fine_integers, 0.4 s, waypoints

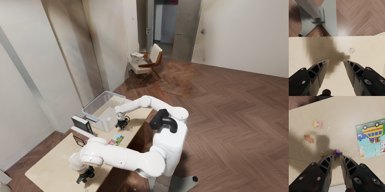R 534 -153 25, 0 0 -100, 16 99 0, 18. L 420 361 72, 0 0 -100, -8 100 0, 39. Camera -158 501 1169, 43 -67 -61, -84 -54 0
53358,-15285,2519,2569,31284,-73,1808,41959,36068,7227,-1273,31368,9,3887

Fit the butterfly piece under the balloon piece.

49041,-9082,5559,-2574,31319,17,1422,41944,36043,7212,-1276,31371,19,3964
